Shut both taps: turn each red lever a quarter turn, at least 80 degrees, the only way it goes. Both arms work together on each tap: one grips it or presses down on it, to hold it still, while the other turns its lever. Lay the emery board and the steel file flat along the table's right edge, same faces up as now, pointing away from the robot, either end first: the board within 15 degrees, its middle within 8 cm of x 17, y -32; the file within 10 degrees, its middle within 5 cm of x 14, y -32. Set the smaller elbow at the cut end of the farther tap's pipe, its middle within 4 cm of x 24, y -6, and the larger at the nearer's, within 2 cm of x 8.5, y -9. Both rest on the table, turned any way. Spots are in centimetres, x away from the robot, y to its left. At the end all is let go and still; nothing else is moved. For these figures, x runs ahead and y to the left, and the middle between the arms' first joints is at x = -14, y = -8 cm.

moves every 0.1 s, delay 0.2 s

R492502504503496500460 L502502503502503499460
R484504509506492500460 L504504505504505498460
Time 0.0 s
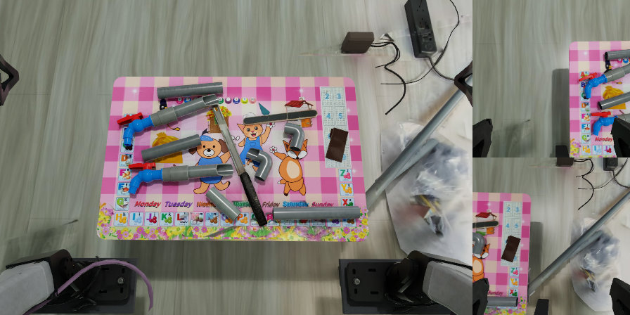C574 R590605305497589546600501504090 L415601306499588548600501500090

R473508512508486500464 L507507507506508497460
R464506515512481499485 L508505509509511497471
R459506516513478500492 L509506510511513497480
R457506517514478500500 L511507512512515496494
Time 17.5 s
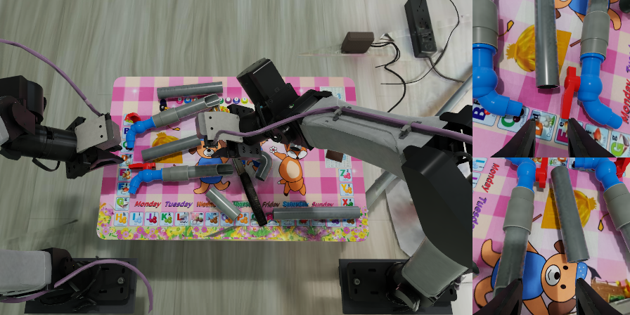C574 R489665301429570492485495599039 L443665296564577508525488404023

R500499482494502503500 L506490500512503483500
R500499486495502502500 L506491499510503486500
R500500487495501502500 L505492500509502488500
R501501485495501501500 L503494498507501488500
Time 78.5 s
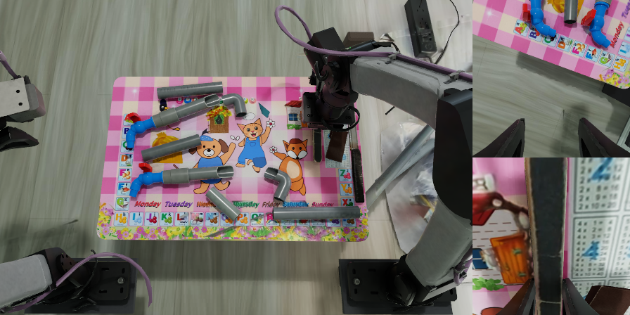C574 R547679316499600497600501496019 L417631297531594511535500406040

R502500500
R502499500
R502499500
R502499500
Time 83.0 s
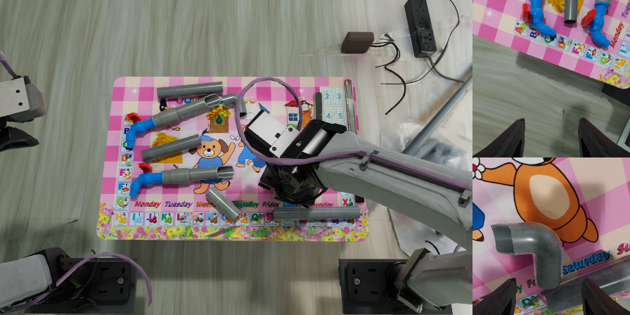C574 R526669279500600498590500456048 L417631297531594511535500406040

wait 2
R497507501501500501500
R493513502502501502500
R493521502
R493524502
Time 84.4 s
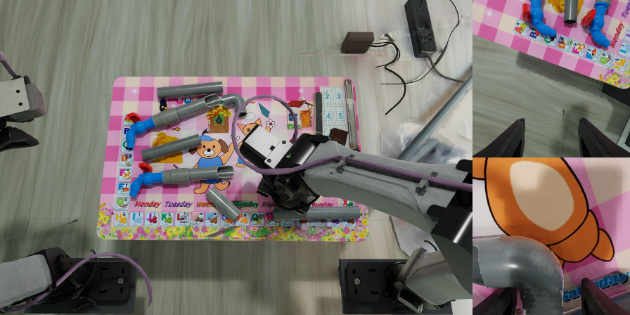C574 R526679277501600497590498456047 L417631297531594511535500406040

R499499502500500500494
R499499501500500500494
R499499501500500500494
R500499501500500500494
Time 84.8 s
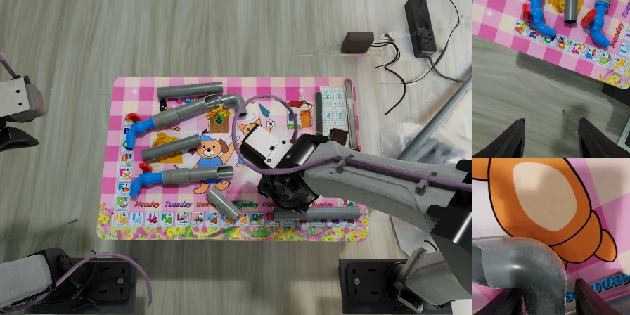C574 R525679277500600498590499456037 L417631297531594511535500406040

R500499501500500500494
R500499501500500500494
R500499501500500500494
R500499501500500500494
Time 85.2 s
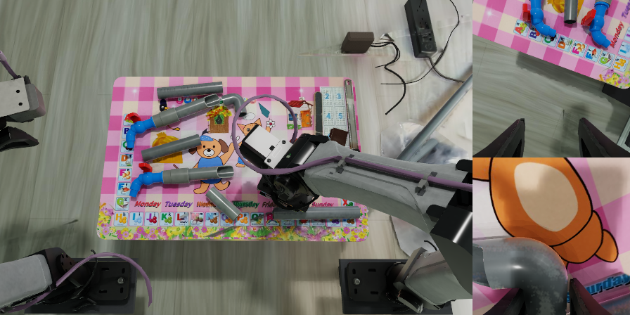C574 R525679277500600498590499456030 L417631297531594511535500406040

R500499501500500500494
R500499501500500500495
R500499501500500500495
R499488501500500500507
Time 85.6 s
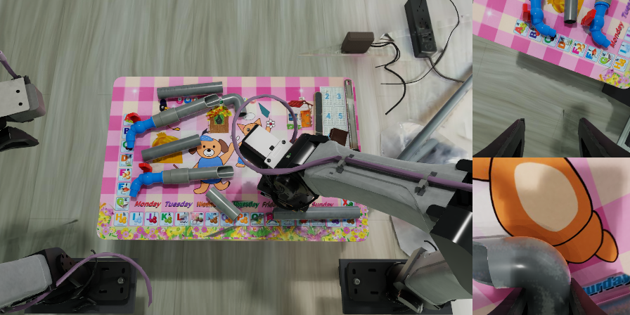C574 R525679277500600498590499456026 L417631297531594511535500406040

R499477501
R499462501
R500451500
R502460499
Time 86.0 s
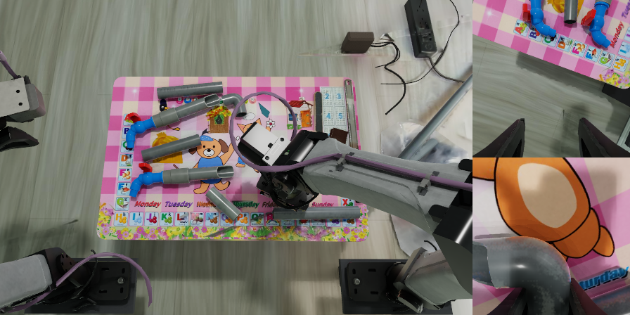C574 R525677277501600497590498456026 L417631297531594511535500406040

R504476497
R506491495
R505496496
R502496498
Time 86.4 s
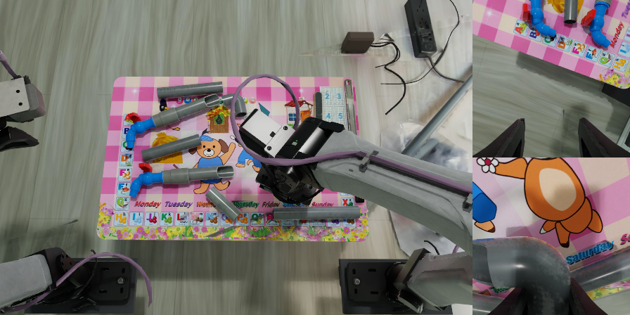C574 R524666278500600498590499456026 L417631297531594511535500406040

R501496500
R500496500
R500497500
R500497500
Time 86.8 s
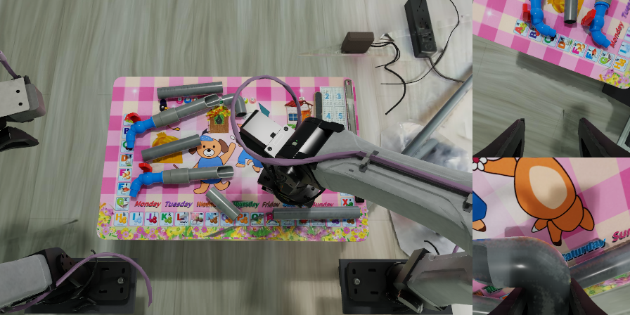C574 R525666277501600497590497456026 L417631297531594511535500406040

hold
hold
R501502499
R501502499
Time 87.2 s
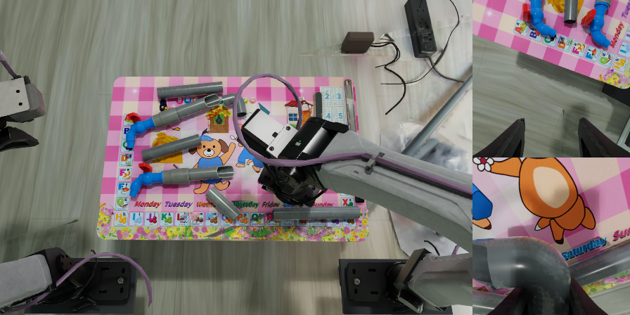C574 R525665277500600498590499456027 L417631297531594511535500406040

hold
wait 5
R496502502500495499500
R493503504499491499500
R481503512499483499500
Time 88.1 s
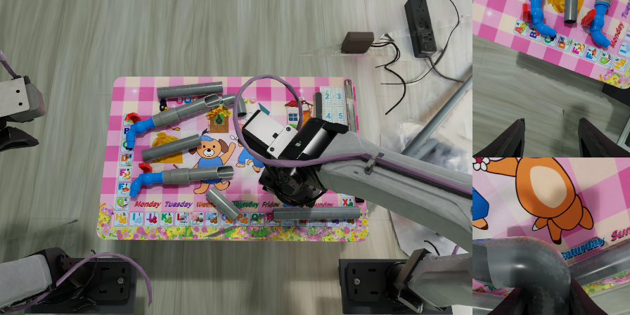C574 R525665277500600498590499456027 L417631297531594511535500406040

R470502520499477499500
R461501526500474500500
R461502524501473501500
R473502515500479501500
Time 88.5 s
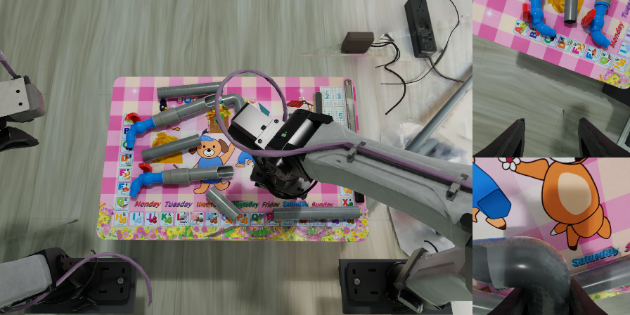C574 R520666281501600497595498468027 L417631297531594511535500406040

R483512508500486500500
R490520504500492499500
R489524504500495500500
R489524504500496501500
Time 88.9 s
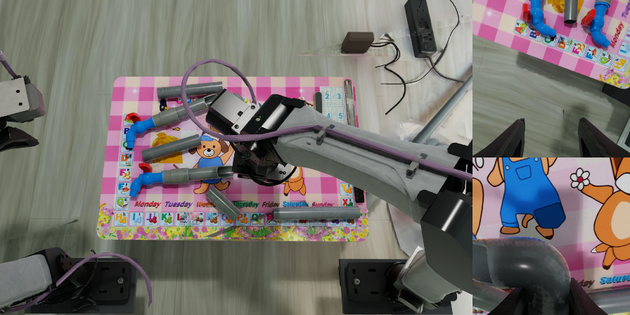C574 R513667286500600498599500485027 L417631297531594511535500406040

R490522503500497501500
R492518501
R495516500
R497516498
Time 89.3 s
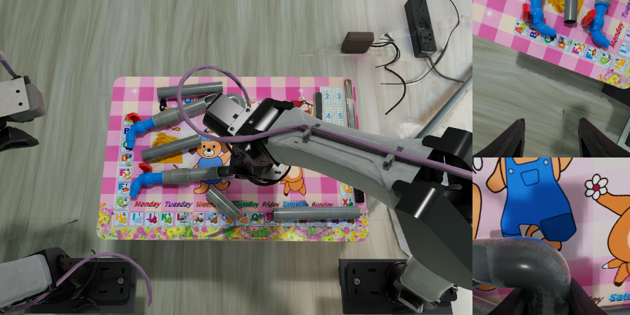C574 R511672288500600499599500488027 L417631297531594511535500406040

R498517497
R499518497498498498500
R498518497
R498515497
